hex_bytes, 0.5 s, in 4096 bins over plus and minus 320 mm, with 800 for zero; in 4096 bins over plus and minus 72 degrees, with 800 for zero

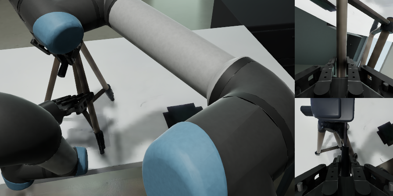R -213 468 720, 9 90 42, 97 1 -23, 16. L -182 613 736, 66 11 74, -73 35 59, 19. Camera 804, 0 64 77, 100 0 0

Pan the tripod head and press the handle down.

80780082F800800800FFF800800800800800800FFF
